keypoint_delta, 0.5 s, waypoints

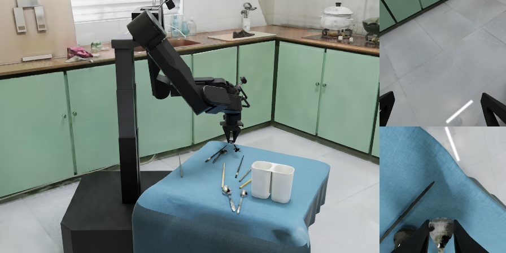R 202 812 2027, 0 100 0, 98 0 22, 26. L 304 697 2299, 82 56 10, 2 15 -99, 99. Base. Camera 856, 0 34 94, 100 0 0

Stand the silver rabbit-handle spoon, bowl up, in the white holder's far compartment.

R538448333523489590513489548 L500500500500500500500500500 B500500500
